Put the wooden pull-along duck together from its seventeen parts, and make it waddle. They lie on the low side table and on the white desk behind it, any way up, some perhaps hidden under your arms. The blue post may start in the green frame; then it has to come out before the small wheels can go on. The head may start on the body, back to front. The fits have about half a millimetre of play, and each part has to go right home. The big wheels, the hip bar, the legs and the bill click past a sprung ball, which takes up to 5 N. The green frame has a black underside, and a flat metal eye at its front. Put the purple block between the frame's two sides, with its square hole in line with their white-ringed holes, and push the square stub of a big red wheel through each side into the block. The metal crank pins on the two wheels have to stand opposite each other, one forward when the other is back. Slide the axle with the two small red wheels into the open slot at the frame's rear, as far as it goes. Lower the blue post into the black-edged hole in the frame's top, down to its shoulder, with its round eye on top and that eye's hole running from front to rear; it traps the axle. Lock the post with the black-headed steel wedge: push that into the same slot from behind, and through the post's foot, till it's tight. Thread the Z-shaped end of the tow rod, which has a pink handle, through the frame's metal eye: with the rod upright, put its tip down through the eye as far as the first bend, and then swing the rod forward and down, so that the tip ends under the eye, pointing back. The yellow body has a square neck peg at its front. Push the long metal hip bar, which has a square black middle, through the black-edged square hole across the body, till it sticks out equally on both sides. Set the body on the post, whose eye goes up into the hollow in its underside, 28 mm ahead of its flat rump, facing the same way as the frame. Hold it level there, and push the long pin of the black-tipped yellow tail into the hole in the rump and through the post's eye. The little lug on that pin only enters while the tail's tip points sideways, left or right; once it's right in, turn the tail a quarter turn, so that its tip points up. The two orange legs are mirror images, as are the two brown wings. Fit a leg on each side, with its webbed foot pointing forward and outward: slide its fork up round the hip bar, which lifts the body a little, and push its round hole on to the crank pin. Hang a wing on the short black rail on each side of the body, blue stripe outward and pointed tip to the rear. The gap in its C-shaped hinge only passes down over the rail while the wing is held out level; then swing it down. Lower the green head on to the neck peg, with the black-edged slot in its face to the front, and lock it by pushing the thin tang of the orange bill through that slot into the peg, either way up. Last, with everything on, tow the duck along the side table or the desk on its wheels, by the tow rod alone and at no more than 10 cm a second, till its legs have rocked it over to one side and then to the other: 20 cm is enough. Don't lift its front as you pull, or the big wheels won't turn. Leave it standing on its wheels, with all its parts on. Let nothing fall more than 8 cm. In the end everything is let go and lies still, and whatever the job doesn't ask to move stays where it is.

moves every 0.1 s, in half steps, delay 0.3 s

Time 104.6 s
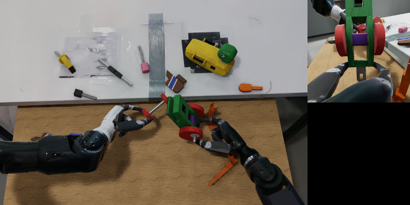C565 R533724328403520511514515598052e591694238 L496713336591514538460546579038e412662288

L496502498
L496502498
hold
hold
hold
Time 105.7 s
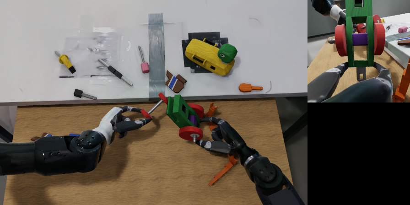C565 R533724328403520511514515598052e591694238 L496711335591510541461554574038e410663287

L498474494478486472490
L500474494478486472490
L499474492478488474490
L499474492478488474490
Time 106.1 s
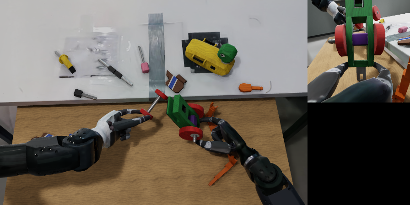C565 R533724328403520511514515598052e591694238 L496706334588500548467572560038e406664285

L502472494478488472490
L503474492478488472490
L503474492478488474490
L507472491476488472490
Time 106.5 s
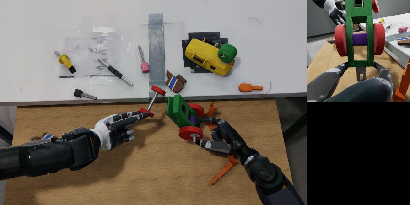C565 R533724328403520511514515598052e591694238 L496701333582492556478587545038e404666283

L509470491476490472490
L511470491478490472490
L511472491478490472490e504536480
L511472491478490472490e508540479
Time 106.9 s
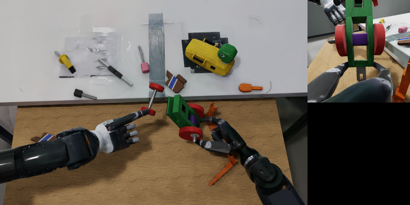C565 R533724328403520511514515598052e591694238 L497695331575487565493596527038e403668280

L515476489474492470490
L517476487474494470490
L517470491476492472490
L519468490478492472490
